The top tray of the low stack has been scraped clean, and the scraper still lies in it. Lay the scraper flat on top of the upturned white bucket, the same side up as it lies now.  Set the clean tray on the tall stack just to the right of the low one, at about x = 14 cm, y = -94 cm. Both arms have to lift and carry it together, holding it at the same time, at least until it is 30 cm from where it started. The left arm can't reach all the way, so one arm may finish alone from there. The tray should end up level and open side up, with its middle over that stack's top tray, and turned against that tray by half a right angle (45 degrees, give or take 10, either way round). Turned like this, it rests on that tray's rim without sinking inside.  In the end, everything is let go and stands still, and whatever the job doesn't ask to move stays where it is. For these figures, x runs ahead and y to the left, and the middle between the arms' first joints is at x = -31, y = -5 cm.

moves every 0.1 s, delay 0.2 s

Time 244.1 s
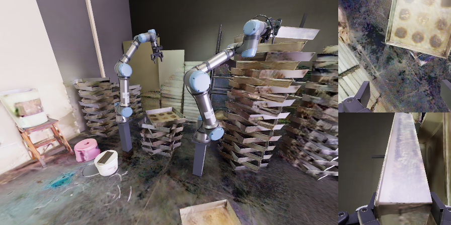C523 R683452501582496556503600503064 L472506629519597514421524444087

R501501497
R500500497
R501501499
R500501498500501499490
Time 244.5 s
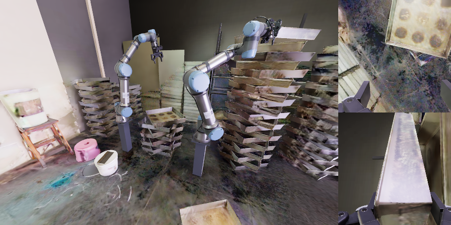C523 R683453500583495556503600504064 L472506629519597514421524444087

R500501498
R500501498
R500501498
R500501498
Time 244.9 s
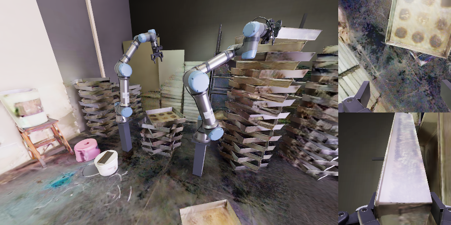C523 R683454500583495555504600504064 L472506629519597514421524444087

R500501497
R500501498500501500490
R500501498
R500501499
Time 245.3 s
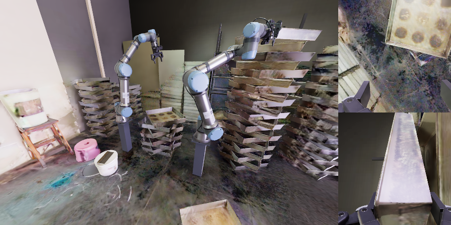C523 R683455499583495555504600503064 L472506629519597514421524444087

hold
hold
hold
hold
